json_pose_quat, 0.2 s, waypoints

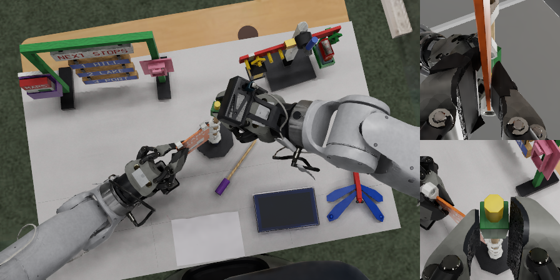R 423 -25 311, 41 76 -51, 88 -48 -1, 18. L 388 54 203, 41 -87 27, 90 43 2, 3. Camera 225 27 1186, 17 -3 -99, -17 -98 0
{"right": {"position": [0.423, -0.025, 0.311], "rotation": [0.258, -0.748, -0.440, -0.425], "gripper": 0.018}, "left": {"position": [0.388, 0.054, 0.203], "rotation": [0.676, 0.328, 0.509, -0.419], "gripper": 0.003}}

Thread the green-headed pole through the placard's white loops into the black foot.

{"right": {"position": [0.423, -0.025, 0.303], "rotation": [0.258, -0.749, -0.439, -0.424], "gripper": 0.000}, "left": {"position": [0.387, 0.054, 0.203], "rotation": [0.676, 0.328, 0.509, -0.420], "gripper": 0.000}}
